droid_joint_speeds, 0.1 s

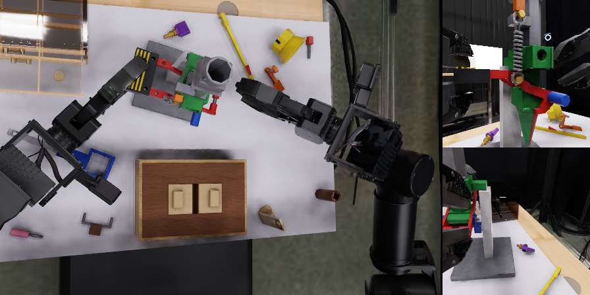R joints -3 -27 1 -118 -135 46 -54, 420 -58 196, 45 76 -46, -13 -46 -88, 27. L joints -6 69 -40 -119 -41 0 19, 450 126 193, 71 -70 -1, 0 1 -100, 18. Camera 292 202 876, 4 -30 -95, -1 -95 30

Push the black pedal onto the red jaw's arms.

[0.00, 0.00, 0.00, 0.00, 0.00, 0.00, 0.00, 0.68, 0.02, 0.03, 0.01, -0.04, 0.01, 0.03, 0.01, 1.00]
